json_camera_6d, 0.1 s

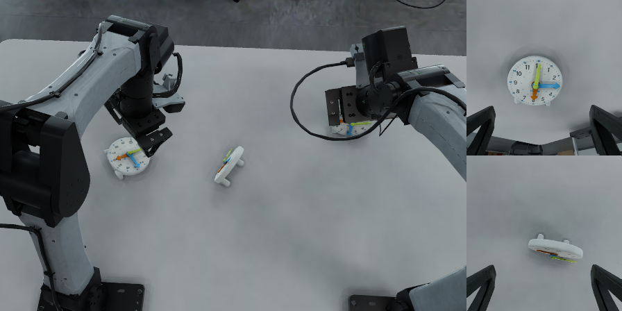R 247 -100 754, -2 -4 100, 99 -13 2, 98. L -201 -43 764, -22 55 81, 66 69 -29, 98. Camera 798, 0 -36 -93
{"right": {"position": [0.247, -0.100, 0.754], "rotation": [-0.128, -0.991, -0.040, 0.991, -0.129, 0.016], "gripper": 0.098}, "left": {"position": [-0.201, -0.043, 0.764], "rotation": [0.714, -0.473, 0.516, 0.664, 0.691, -0.285], "gripper": 0.098}}

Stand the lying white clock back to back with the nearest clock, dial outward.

{"right": {"position": [0.261, -0.107, 0.762], "rotation": [-0.003, -1.000, 0.000, 1.000, -0.003, 0.001], "gripper": 0.098}, "left": {"position": [-0.200, -0.042, 0.776], "rotation": [0.748, -0.361, 0.557, 0.584, 0.756, -0.295], "gripper": 0.098}}
